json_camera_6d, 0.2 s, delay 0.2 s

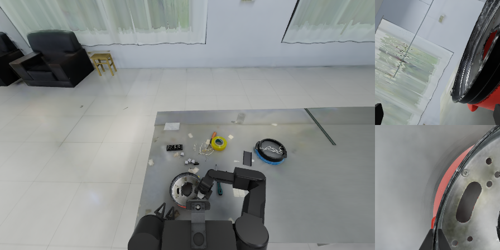R 85 484 1014, -19 79 59, -84 -44 33, 4. L -121 522 970, 37 -81 46, 46 59 67, 99. Camera 1158, -2 -69 -72
{"right": {"position": [0.085, 0.484, 1.014], "rotation": [-0.516, 0.431, -0.740, -0.837, -0.440, 0.326], "gripper": 0.004}, "left": {"position": [-0.121, 0.522, 0.970], "rotation": [0.806, 0.040, -0.591, 0.459, 0.589, 0.665], "gripper": 0.099}}

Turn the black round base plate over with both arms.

{"right": {"position": [0.031, 0.463, 0.976], "rotation": [-0.735, 0.364, -0.572, -0.677, -0.430, 0.597], "gripper": 0.000}, "left": {"position": [-0.121, 0.522, 0.970], "rotation": [0.806, 0.039, -0.591, 0.459, 0.589, 0.665], "gripper": 0.099}}
